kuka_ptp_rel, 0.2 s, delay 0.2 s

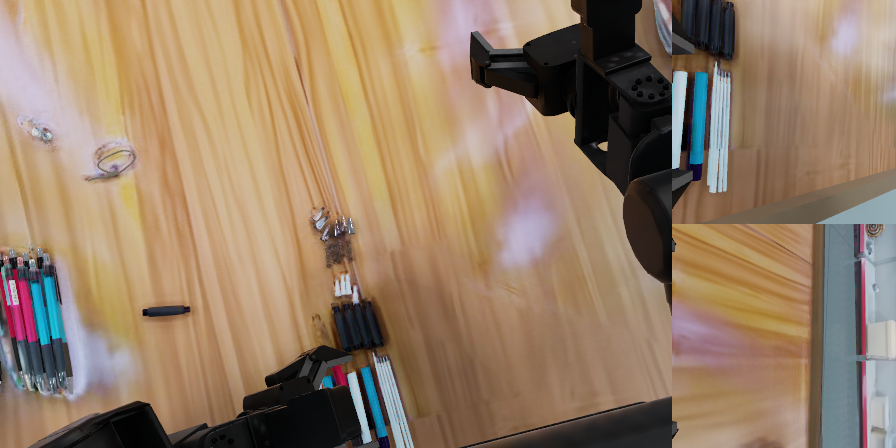R joints 11 -8 0 -122 -7 52 5, 456 -217 123, 79 14 -59, 15 -99 -3, 107. L joints 0 52 -66 -120 4 24 -15, 130 13 11, 7 -71 -71, -100 -10 0, 83. Camera 151 30 878, 19 -4 -98, -20 -98 0

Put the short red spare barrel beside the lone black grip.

L: PTP_REL {A1 0.31, A2 0.55, A3 0.28, A4 -1.36, A5 0.41, A6 0.85, A7 0.48}
L: GRIP(42.1)
